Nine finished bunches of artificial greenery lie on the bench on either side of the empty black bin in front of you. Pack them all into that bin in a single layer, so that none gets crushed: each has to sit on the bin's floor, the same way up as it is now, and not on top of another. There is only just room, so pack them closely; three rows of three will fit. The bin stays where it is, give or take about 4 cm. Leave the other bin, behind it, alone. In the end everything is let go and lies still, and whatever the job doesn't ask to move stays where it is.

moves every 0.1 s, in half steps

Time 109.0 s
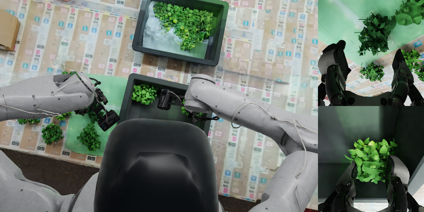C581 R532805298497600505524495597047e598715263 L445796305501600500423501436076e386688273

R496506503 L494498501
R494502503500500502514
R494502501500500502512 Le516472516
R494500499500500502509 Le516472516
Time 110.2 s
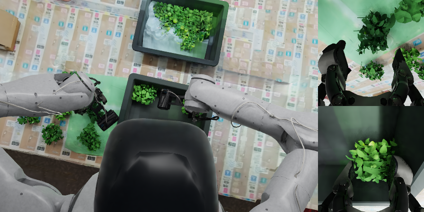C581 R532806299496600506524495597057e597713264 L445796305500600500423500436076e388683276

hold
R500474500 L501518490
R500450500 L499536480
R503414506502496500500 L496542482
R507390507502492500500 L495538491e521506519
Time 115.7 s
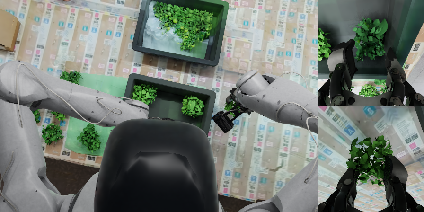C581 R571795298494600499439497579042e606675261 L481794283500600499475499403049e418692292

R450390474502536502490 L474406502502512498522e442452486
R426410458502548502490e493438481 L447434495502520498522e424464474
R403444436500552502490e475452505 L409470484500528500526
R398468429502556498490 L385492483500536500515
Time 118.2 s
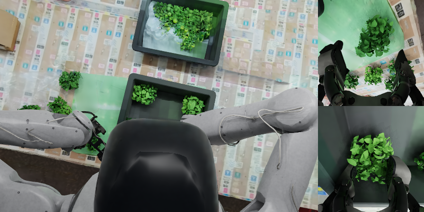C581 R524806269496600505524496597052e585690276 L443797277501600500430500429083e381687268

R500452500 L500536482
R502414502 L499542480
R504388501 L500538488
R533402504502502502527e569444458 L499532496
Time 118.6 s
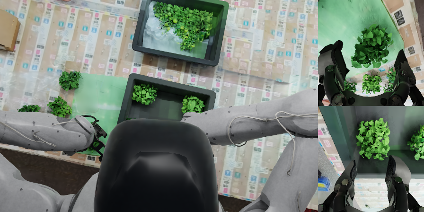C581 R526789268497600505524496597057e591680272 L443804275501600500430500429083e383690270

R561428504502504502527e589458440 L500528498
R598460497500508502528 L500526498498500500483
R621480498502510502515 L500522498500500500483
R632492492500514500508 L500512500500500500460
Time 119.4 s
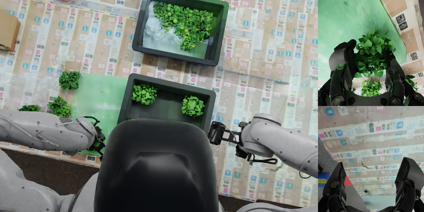C581 R573781266499600505533496594090e626681225 L443808275501600500430500429045e385693272

R625492497503518504500 L500500500500500500460
R623494499505518505500 L502500500500500500460
R615496501505518507500
R613496503505518505500e475540421
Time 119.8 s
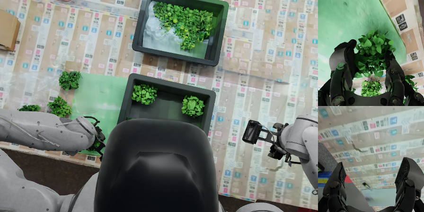C581 R599779266498600506541495591090e625705193 L443808275501600500430500429044e385693272

R618496494503514504500e490488455
R597498489498508500500
R571500488498506498500
R532500496
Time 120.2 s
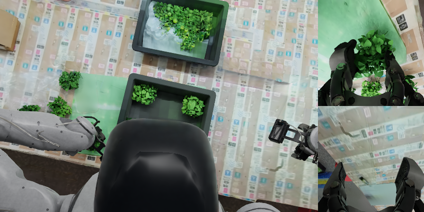C581 R616778265498600506545495589090e624704188 L443808275501600500430500429044e385693272

R512500498e502488498
Re502486500
hold
hold
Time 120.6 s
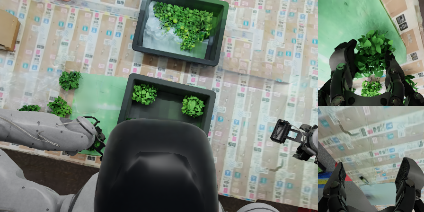C581 R617778264498600506545496589090e624702188 L443808275501600500430500429044e385692272

hold
hold
L500472500
L500446500
L507408509500494500490
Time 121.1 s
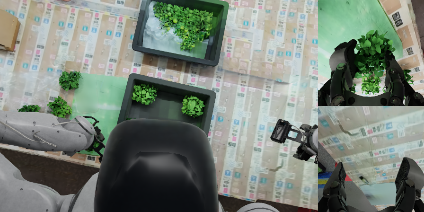C581 R617778264498600506545495589090e624702188 L443801274500600498430499428044e383689270

L514384514502488500490
L549392536504480497490e493468493
L575410548504472497490e529480534
L601442561504470497490
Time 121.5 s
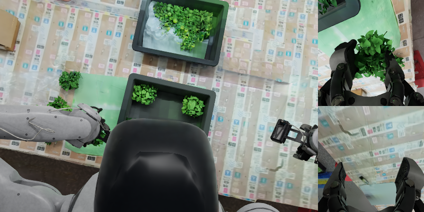C581 R617778264498600506545495589090e624702188 L453782280500600498444499417044e385683272

L610468568504468499490
L614488569504468499490
L616496567502468500490
L607514560500472500460e596534552
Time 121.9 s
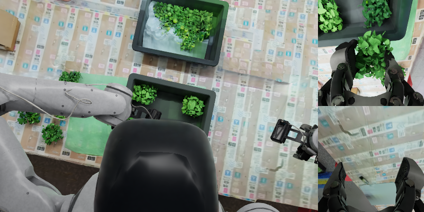C581 R617778264498600506545495589090e625702188 L474779293500600500466500406042e404685287

L601526559502476498460e590542538
L567562535500484498460
L539590521500494500490
L511592505
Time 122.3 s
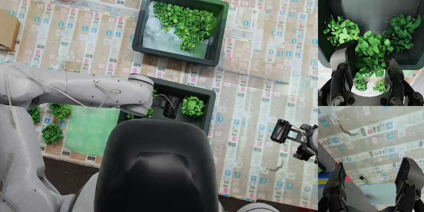C581 R617778264498600506545495589090e625702188 L486792300501600500475501403041e418694292

L500578498
L498556498e507544493
L498542498e503536492
L500530500
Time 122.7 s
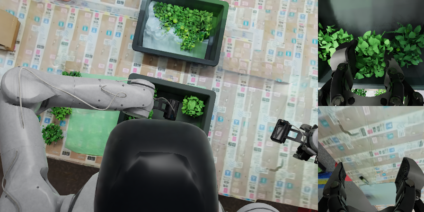C581 R617778264498600506545495589090e625702188 L486803300501600500476500403041e420702291

L500522500
L498516500
L498512500
L498508500500500500514
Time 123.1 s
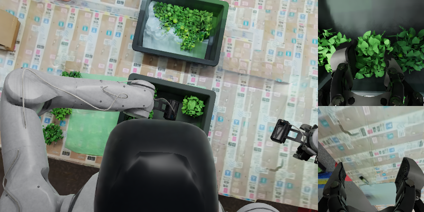C581 R617778264498600506545495589090e625702188 L486805300501600500476500403042e421703290

L498506500500500500514
L498504502500500500512
hold
hold
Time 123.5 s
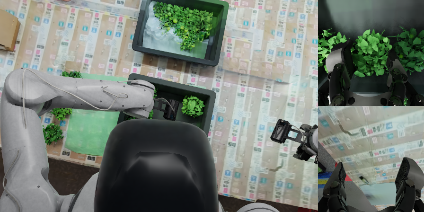C581 R617778264498600506545495589090e625702188 L486806300501600500476500403054e421703290

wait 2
L500476500
L500454500
L501416506
L497390506
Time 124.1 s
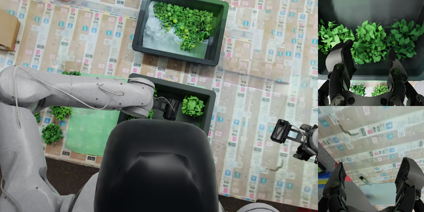C581 R617778264498600506545495589090e625702188 L486795299500600499476499403054e417698291

L474404520502496498514
L450432531502494500514
L413470544502490502517
L396492554502488500510
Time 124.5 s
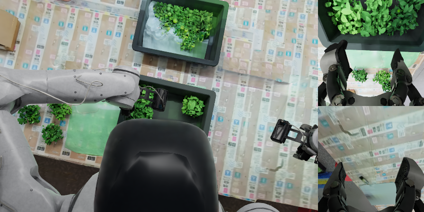C581 R617778264498600506545495589090e625702188 L473783305501600500479500402073e406690287

L381504557500486500506e410498450
L381506557500484500500e418504447
L384514554500482500500
L386520554500484500500
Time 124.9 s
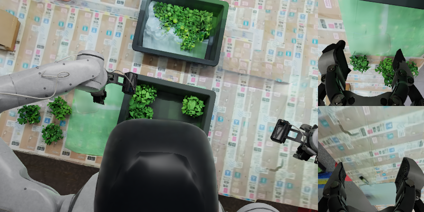C581 R617778264498600506545495589090e625702188 L450785316501600500488500401076e391690278

L384530552500484500500
L382536552500484502500
L386538550500486502500e474520469
L391538547500488500500e480522474
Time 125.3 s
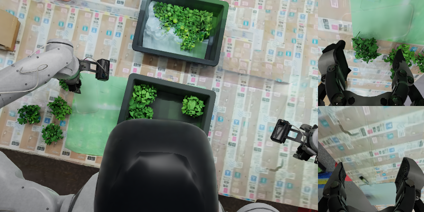C581 R617778264498600506545495589090e625702188 L427793327501600500496500400076e385691272

L418530535500490500500
L439520526500492502500
L472508514
L489502506
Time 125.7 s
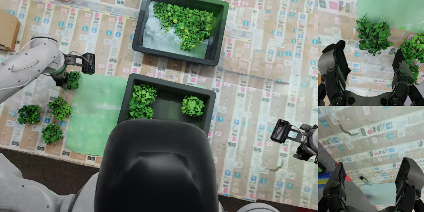C581 R617778264498600506545495589090e625702188 L416796331500600500501500400076e384693270

hold
hold
L497516496
L497536492
L497542490
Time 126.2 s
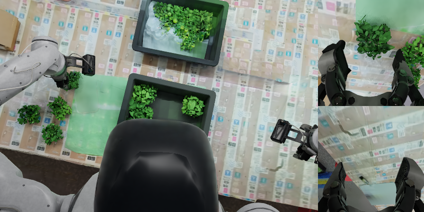C581 R617778264498600506545495589090e625702188 L416800330501600500501500400076e384695270

L497538494
L498530498
L500528498
L500524500500500500483
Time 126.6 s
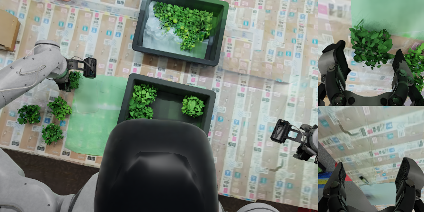C581 R617778264498600506545495589090e625702188 L416807330501600500501500400073e386698271

L500522500500500500483
L500512500500500500460
L500504498500500500460
L500500500500500500460
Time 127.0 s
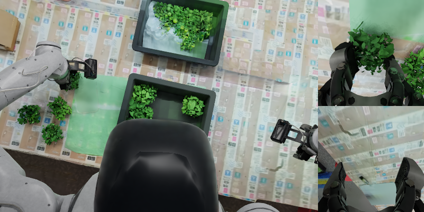C581 R617778264498600506545495589090e625702188 L416809330501600500501500400043e387699272

L500500500500500500460
L498500500500500500460
L498500500500500500460
L498472500
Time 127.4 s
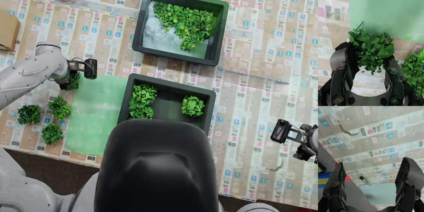C581 R617778264498600506545495589090e625702188 L416808329501600500500500400042e386698272

L500444500
L514416502
L528402500502502500490
L570412493502506498490
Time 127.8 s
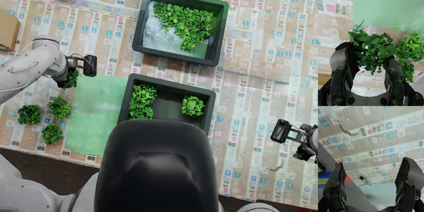C581 R617778264498600506545495589090e625702188 L420792328500600499500499400042e383692270

L601428484502508498490
L622450475502510498490
L628462475502512498490
L631472472500512498490
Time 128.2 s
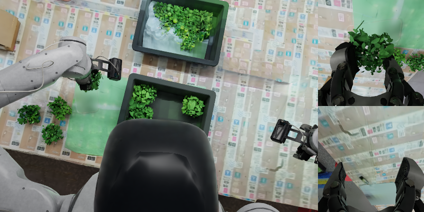C581 R617778264498600506545495589090e625702188 L443783323501600500494500400042e389690276

L632476474500512500490e559522547
L631482472500514500490e569524547
L635488468499512496490
L631492468500512498490
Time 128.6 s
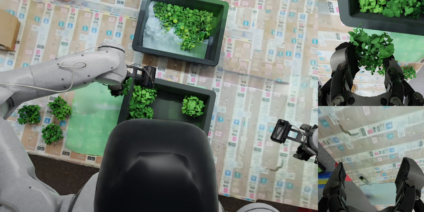C581 R617778264498600506545495589090e625702188 L470780318501600500486500401042e404694286

L629494470500512500490
L631496470500512500490
L631496470500510498490
L621508471500508498490e612500521
